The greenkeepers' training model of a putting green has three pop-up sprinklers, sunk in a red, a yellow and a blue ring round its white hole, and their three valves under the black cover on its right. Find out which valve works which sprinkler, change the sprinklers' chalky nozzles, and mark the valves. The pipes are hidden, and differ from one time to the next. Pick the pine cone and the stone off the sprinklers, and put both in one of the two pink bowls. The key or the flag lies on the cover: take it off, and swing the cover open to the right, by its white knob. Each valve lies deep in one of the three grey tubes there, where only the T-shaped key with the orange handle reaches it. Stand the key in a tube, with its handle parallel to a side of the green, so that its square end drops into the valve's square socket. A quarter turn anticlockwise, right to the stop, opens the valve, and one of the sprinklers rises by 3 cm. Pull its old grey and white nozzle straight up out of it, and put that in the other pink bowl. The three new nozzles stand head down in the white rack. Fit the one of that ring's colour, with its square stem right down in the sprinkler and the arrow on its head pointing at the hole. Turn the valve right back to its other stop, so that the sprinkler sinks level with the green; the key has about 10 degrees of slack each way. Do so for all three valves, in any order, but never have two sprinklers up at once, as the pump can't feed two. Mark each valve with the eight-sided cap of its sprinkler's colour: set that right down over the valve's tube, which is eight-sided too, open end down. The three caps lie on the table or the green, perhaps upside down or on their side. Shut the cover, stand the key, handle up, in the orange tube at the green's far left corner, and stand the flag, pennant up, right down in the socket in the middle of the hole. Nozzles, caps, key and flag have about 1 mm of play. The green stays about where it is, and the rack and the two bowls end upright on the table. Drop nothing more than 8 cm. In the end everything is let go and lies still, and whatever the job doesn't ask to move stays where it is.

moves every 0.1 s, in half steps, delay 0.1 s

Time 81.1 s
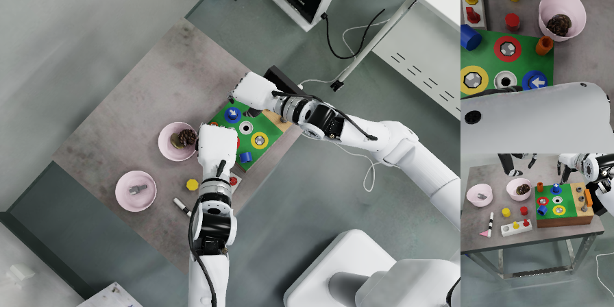C582 R506713313455587480425475561036e607706285 L496691279510598515513484598024e493673177

R559462500561460507500
R561468502562460509500
R564480502562460509500
R564488502561460507500
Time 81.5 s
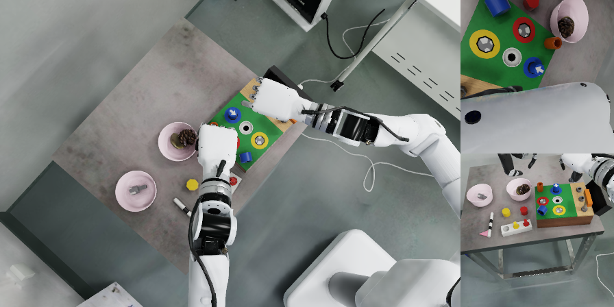C582 R516703310450586505415450518036e627709291 L496691279510598515513484598024e493673177

R564498502559462506500
R564500502561462507500
R564508502561460504500
R564512502561462504500
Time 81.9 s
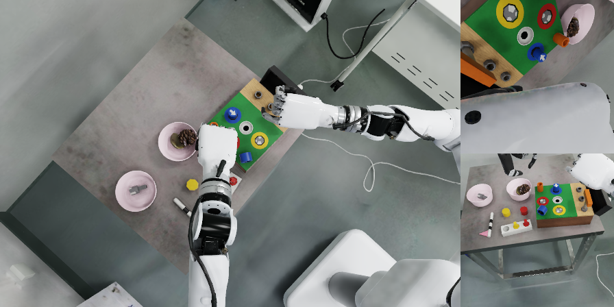C582 R526700307438575524422446467036e649707294 L496691279510598515513484598024e493673177

R562518503559462506500
R559528500558462504500
R554532503554466503500
R545528503548470506500
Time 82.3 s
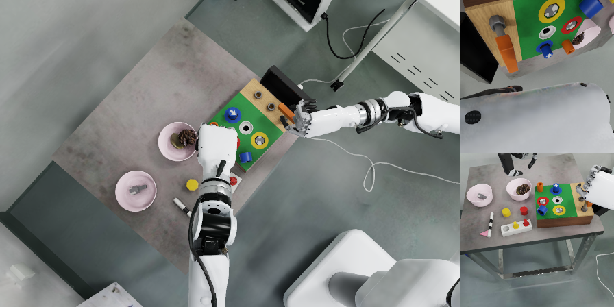C582 R537703305425557533442467425036e664702293 L496691279510598515513484598024e493673177

R533518504533478504500
R521512501521486501500
R508502503511494503500
hold
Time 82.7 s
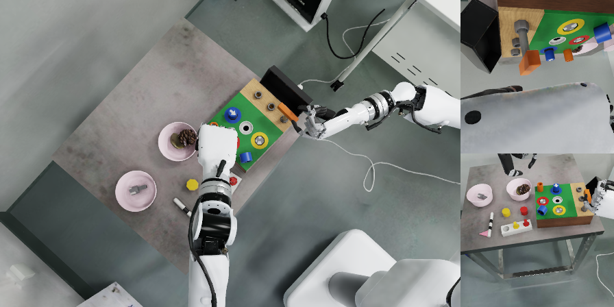C582 R543706305419548533455484412036e668700292 L496691279510598515513484598024e493673177

hold
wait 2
R494510503501502499500
R489520506501504499500
R480534511500506500500
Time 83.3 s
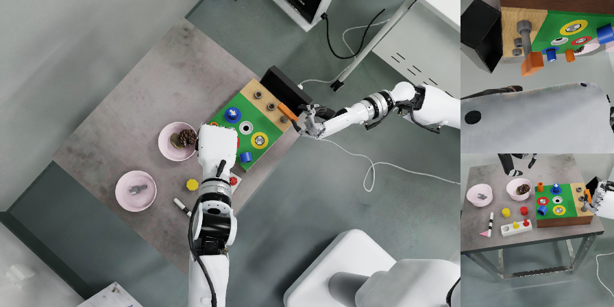C582 R543708306419547534454485412036e667700292 L496691279510598515513484598024e493673177

R476544516
R480534511
R487520507
R494508503501502501462
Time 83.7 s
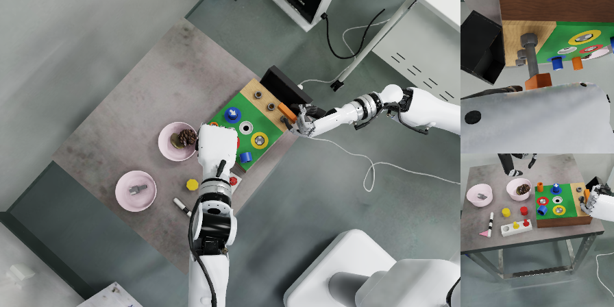C582 R539715308420548536452485414036e663704292 L496691279510598515513484598024e493673177

R496504501501502501462
R497502497500500500488
R497502497499500499487
R499502499500500500487
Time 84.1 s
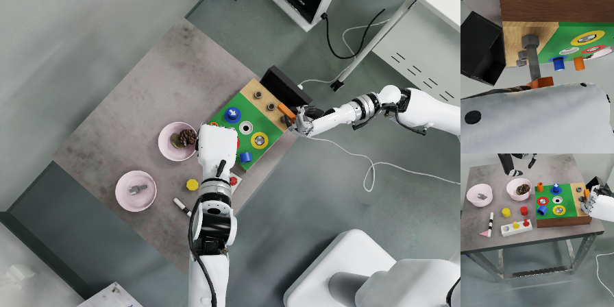C582 R539716309420547537451485414017e663705292 L496691279510598515513484598024e493673177

R499502499
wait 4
R500502497499504499490
R500502497499510499490
R501502499500520500490
R504500499500528500490
R506502497499534499490
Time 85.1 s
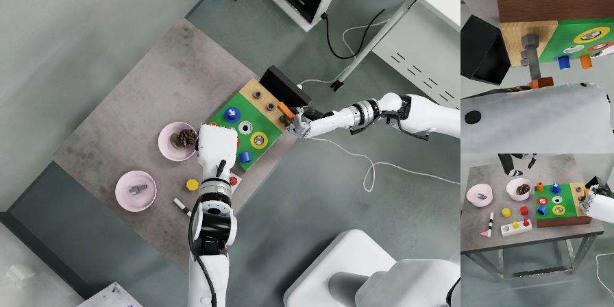C582 R538716309425547546442485420017e665705291 L496691279510598515513484598024e493673177

R506502497499540499490
R506502494501542499490
R503502494500542500490
R500502492497542500490
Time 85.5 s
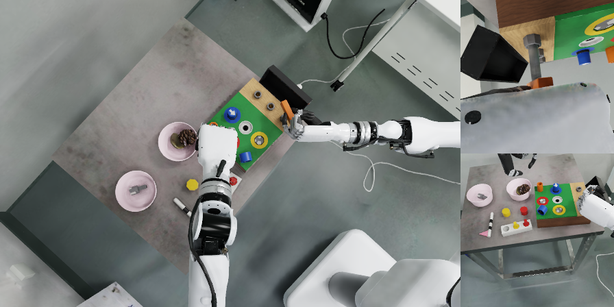C582 R539716310442547567420485441017e665709288 L496691279510598515513484598024e493673177

R499502490497542500490
R496502490500542500490e434566473
R494502489500542500490e419570467
R493504487496542501490
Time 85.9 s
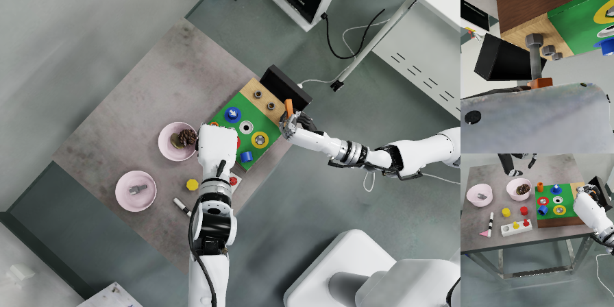C582 R540716310468546583405486471017e654720285 L496691279510598515513484598024e493673177

R492502489496540501490
R490502490496540501490
R490502490499542501490
R490502490499542501490
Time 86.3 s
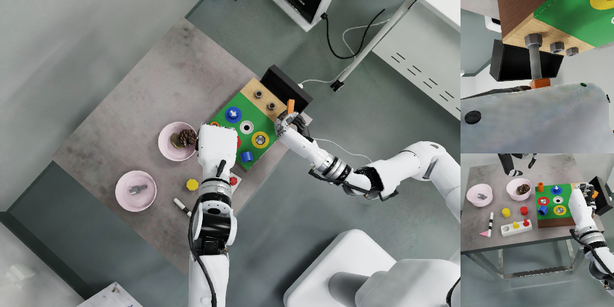C582 R540716310495546588401485502017e636730277 L496691279510598515513484598024e493673177

R490502490496542501490
R490502490496542501490
R490502490497542500490
R490502490497540500490
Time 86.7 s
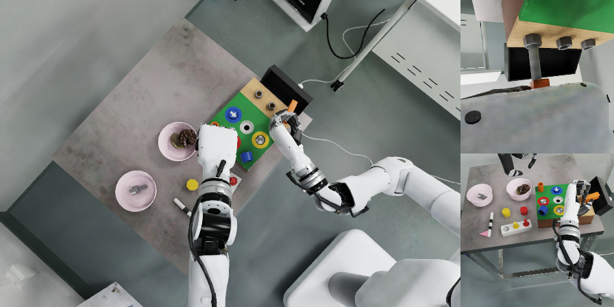C582 R540716310523547585407485534016e616733267 L496691279510598515513484598024e493673177

R492502492497536500490
R490502493497530500490
R490502493497524500490
R490502493497516500490
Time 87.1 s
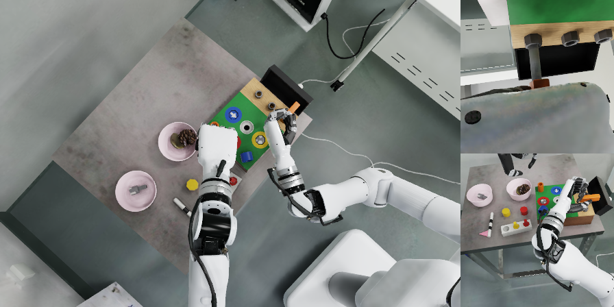C582 R540716309545546576419485557016e603731259 L496691279510598515513484598024e493673177

R492502494497508500490e476496476
R494502497e489502483
R494504494
R497504497
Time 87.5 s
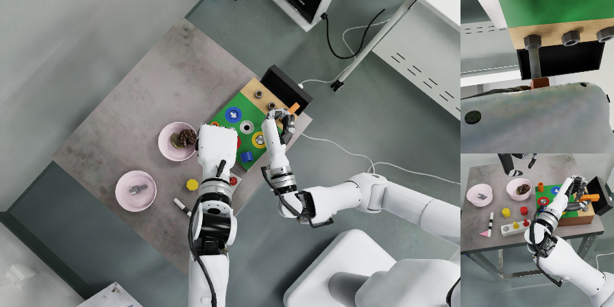C582 R540716309550547573423485562016e598729256 L496691279510598515513484598024e493673177

R497504500
R497504500
R497504500
R497504500
R497504500
R497502500499496501490
R497502500500492500490
R499500501499484499490
R501500501499480499490
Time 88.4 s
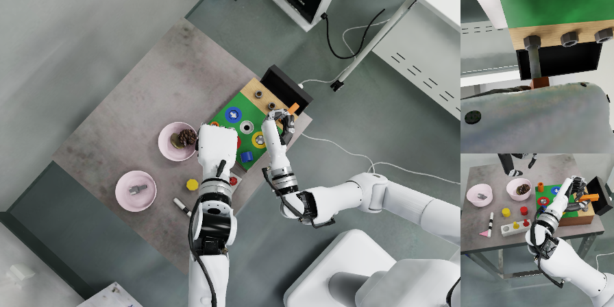C582 R539716309547547575420485559016e599730256 L496691279510598515513484598024e493673177

R503484503499484499490
R503470503499490499490
R503454503
R501446504
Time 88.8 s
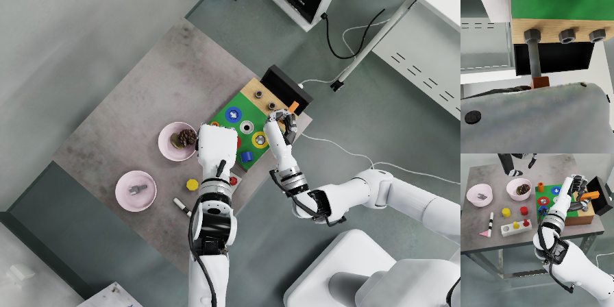C582 R539712309540548578415487551016e603731259 L496691279510598515513484598024e493673177

R497456503
R493470504
R477482523500506500490
R462488538500512500490
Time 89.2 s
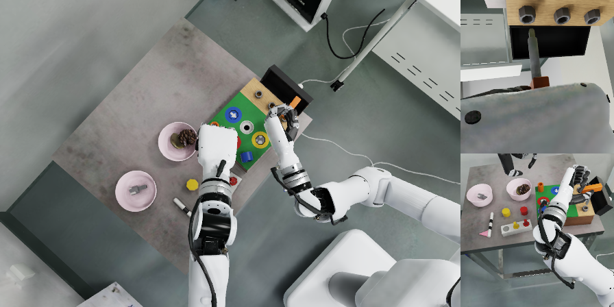C582 R538706310540548578415487552016e599728260 L496691279510598515513484598024e493673177

R456492538500512500490
R456498535499512501490
R472502523499508501490e473466510
R486502508e491482511
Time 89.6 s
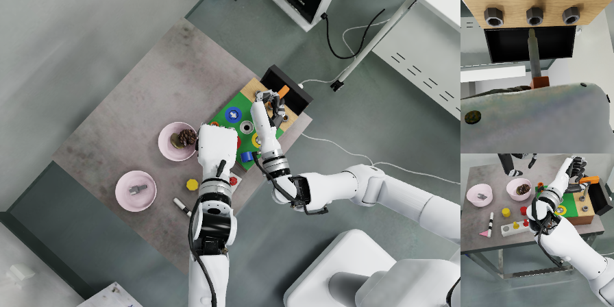C582 R531707318547549574420488559016e592721260 L496691279510598515513484598024e493673177

R500498506
R503498506
hold
hold
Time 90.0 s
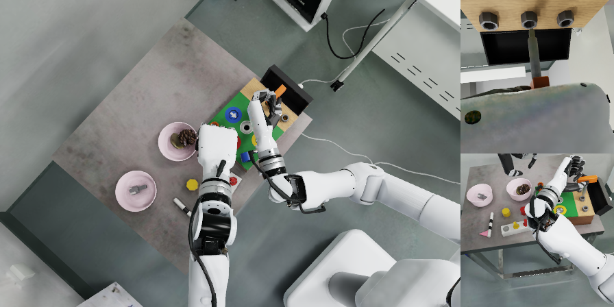C582 R530707318547549573420488559016e591719261 L496691279510598515513484598024e493673177

hold
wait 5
R500502500496500501490
R500506500492502503490
R500506497494502503490
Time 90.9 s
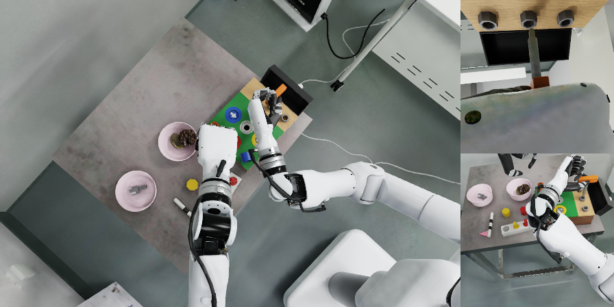C582 R530708319547551572421489560016e591719261 L496691279510598515513484598024e493673177

R497508494
R500514497
R499516499
R500514500
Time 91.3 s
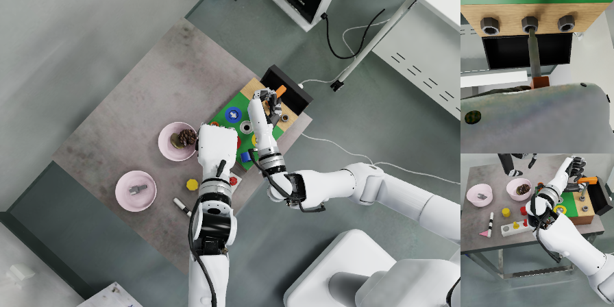C582 R530709319547553571421489561016e591719261 L496691279510598515513484598024e493673177

R501514499
R501514499
R500514500
R500514500
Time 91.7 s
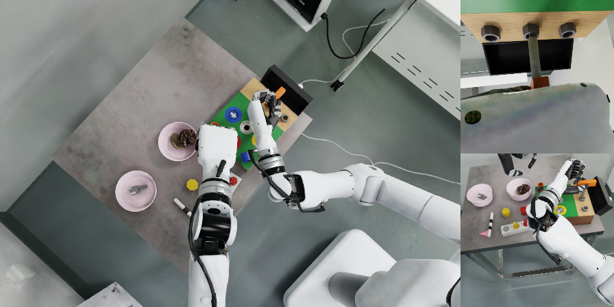C582 R530712319547553571421489560016e591720260 L496691279510598515513484598024e493673177

R500514500
R500514500
R500516500
R500500500500500500490
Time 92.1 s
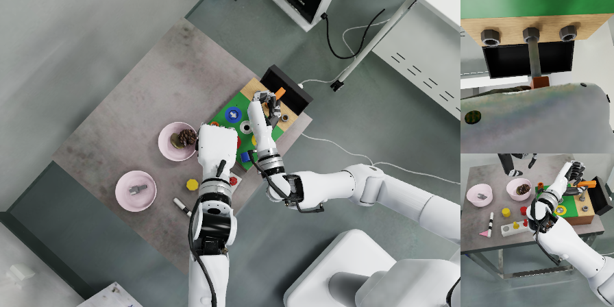C582 R530713319547552571421488561016e592721260 L496691279510598515513484598024e493673177

R500500500
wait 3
R499500499499498499490
hold
R499506499
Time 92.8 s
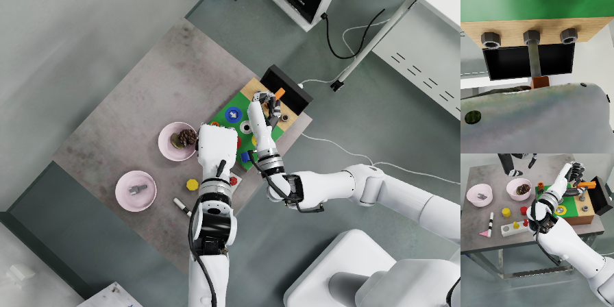C582 R530714319547552571421489561016e592721260 L496691279510598515513484598024e493673177

R500512500
R500516500
R500512500
R500506500
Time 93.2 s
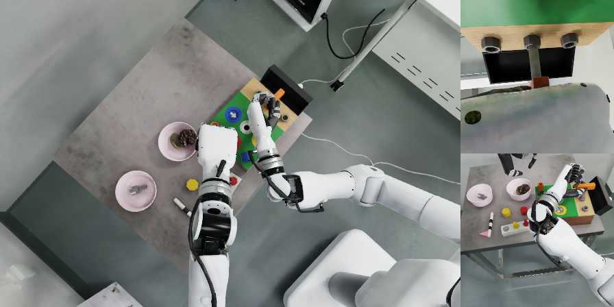C582 R530716319547552571421489560016e592721260 L496691279510598515513484598024e493673177

R500504500
R500504500
R500504500
R500504500
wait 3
R500504500499494499490
R501504499500488500490
R501502499500478500490
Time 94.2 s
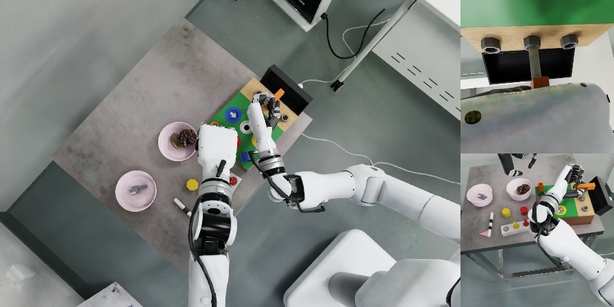C582 R530716319545552573419489558016e594723261 L496691279510598515513484598025e493673177

R503502500500472500490
R504502501500464500490
R504502501500458500490
R508502503503456500490
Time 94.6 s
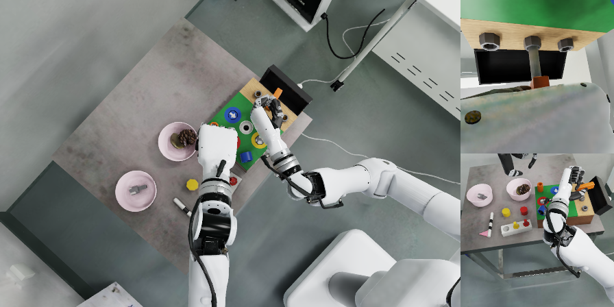C582 R529716318527552581408488538016e605727267 L496691279510598515513484598025e493673177

R510502504503456500490e596494565
R511502506501458499490e597482567
R511500509501458499490
R511500509501458499490
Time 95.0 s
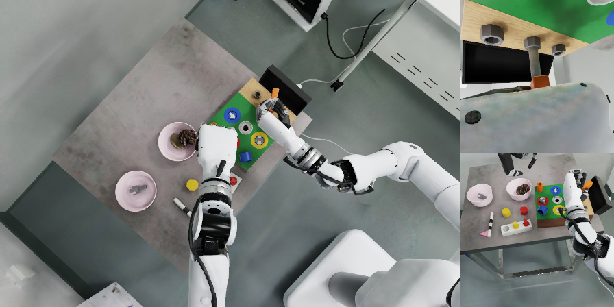C582 R529716318499552585401487506016e624726278 L496691279510598515513484598025e493673177

R511500509501458499490
R511500509501458499490
R513500507503460497490
R513500507503460497490
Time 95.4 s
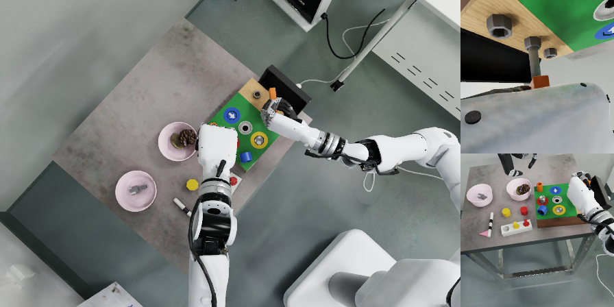C582 R529716318471552580404487474016e642720286 L496691279510598515513484598025e493673177

R510500510501458499490
R510500510501458499490
R508500511501460499490
R508500511501460499490
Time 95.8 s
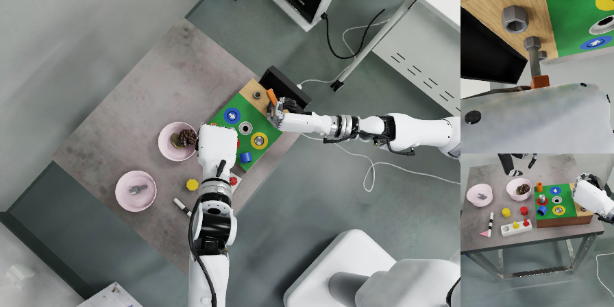C582 R530716317446552567418487444016e654712290 L496691279510598515513484598025e493673177

R506498511501462499490
R504498510501464499490
R503498511500466500490
R500498511500472500490
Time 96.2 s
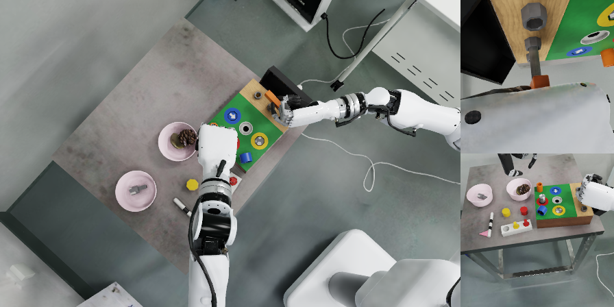C582 R531716318429551548439487422016e655706293 L496691279510598515513484598025e493673177

R497496508500478500490
R496496507501486499490
R497496508501490499490
R497498506
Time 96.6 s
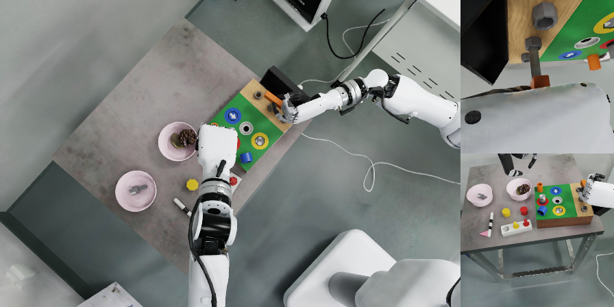C582 R531716318422552536452487413016e651704295 L496691279510598515513484598025e493673177

R497498506
R499498504
R499498504
R499498504
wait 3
R500498500501502501521
R501498499501502501521
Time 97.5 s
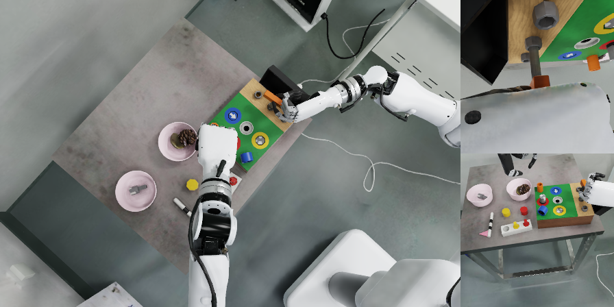C582 R530716319422552535453488413016e650704295 L496691279510598515513484598025e493673177

R503496497500500500514
R503498494499498499505
R506492492 L503516506500498497505
R506484489 L504530513500494494505
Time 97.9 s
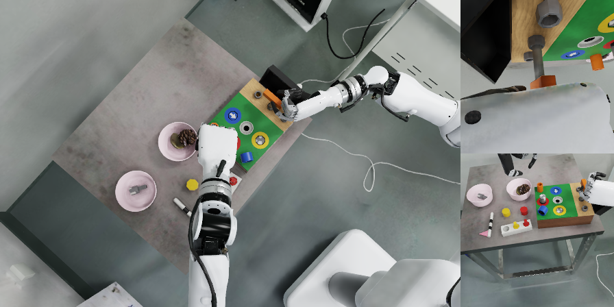C582 R531715319423552536451488413028e651703295 L496692279510598515513483598025e493674177

R516470487496500501500 L507562527497488489511
R523458483493504501500 L511586540499486484511
R535464487479516499500 L514600542497484483512
R542472492466526497500 L513600541496484482509
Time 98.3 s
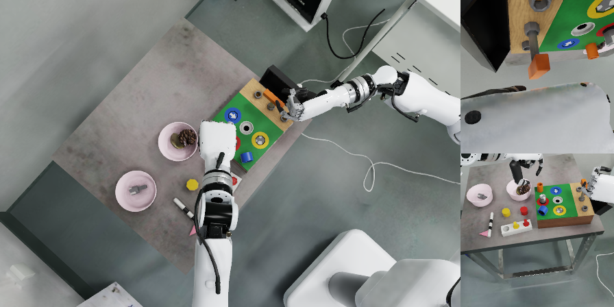C582 R534707318424553537448483416028e656702295 L497704286517597517502483598035e494680180

R547488496455536494500 L511574531497488486506
R549496499445544493500 L507550518499492490500
R550502496441544491500 L501522510
R550500496442544493500 L500508503
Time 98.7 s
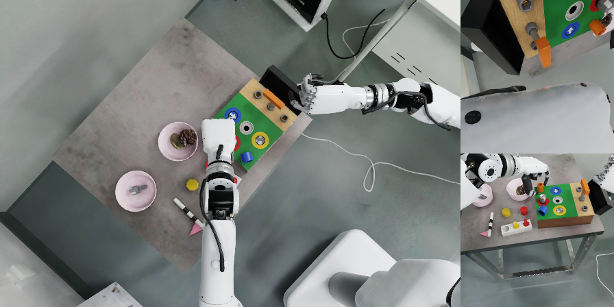C582 R543701320436568536426458447028e666700292 L499717291524596517493484599039e497687184

R547494499443546494500
R544492499443546494500
R537488497448542496500
R530482496453536499500
